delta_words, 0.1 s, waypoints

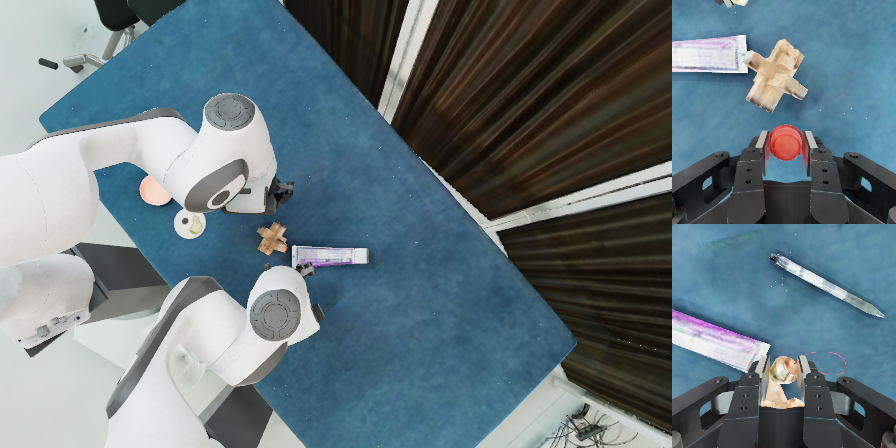R -104 963 -19, -7 99 14, -89 0 -46, 23. L -144 955 132, 1 97 -26, -100 2 4, 28. Camera 1048, 0 100 9, 100 0 0

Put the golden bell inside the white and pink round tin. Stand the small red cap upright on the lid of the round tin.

R left 45 up 25 near 10 tipnear 1 close 23 L left 70 up 10 near 10 ccw 1 tipleft 1 close 28
